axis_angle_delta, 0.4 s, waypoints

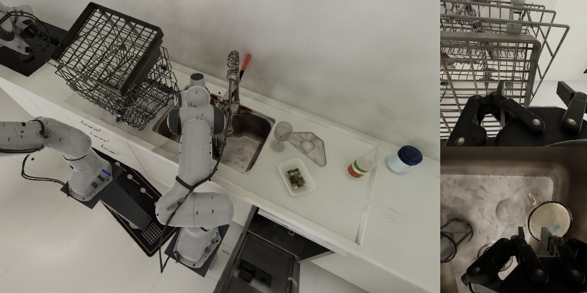R 626 78 127, 1 3 -100, 100 0 1, 36. L 352 653 638, 49 2 -87, 0 100 2, 89. Camera -160 -481 1370, 45 24 -86, 47 -88 0

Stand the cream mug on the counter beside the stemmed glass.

right position: 0.2 0.2 -7.4; rotation: -0.95 -0.24 -0.18 2.6; gripper: 3.5
left gripper: 8.9
